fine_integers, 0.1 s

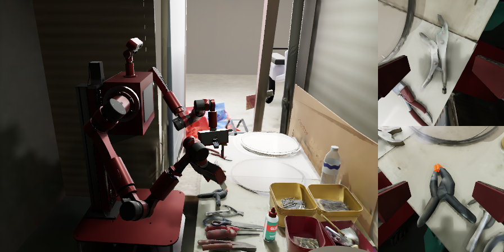R 492 -335 80, 38 39 -84, 71 -70 0, 92. L 484 -57 75, 6 -16 -98, -94 -35 0, 92. Base. Camera 458 -1485 773, -7 94 -34, 100 8 0
49180,-33536,8017,-25989,-10925,-7726,9168,48415,-5653,7537,24942,-17286,2249,9157,0,0,0

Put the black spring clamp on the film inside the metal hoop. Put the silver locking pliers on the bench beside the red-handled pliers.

49228,-33530,7980,-26009,-10920,-7737,9164,48458,-5667,7454,24948,-17269,2254,6568,-16,27,0
